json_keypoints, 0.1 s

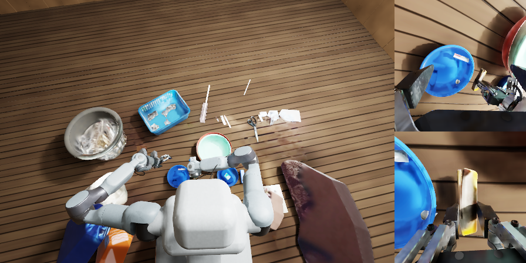R 290 38 53, 0 0 -100, 11 -99 0, 24. L 369 240 206, 19 -43 -88, 42 -78 47, 101. Camera 30 13 1517, 40 0 -92, -3 -100 -1
{"right": {"points": [290.3, 38.2, 173.4, 287.4, 60.4, 53.4, 292.4, 16.2, 53.3]}, "left": {"points": [346.1, 290.6, 311.7, 394.7, 192.6, 233.7, 343.4, 286.5, 177.4]}}

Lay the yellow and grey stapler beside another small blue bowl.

{"right": {"points": [287.7, 40.0, 156.1, 286.5, 50.1, 36.1, 287.5, 30.1, 36.1]}, "left": {"points": [345.8, 290.7, 311.6, 394.6, 192.5, 233.7, 343.0, 286.8, 177.2]}}
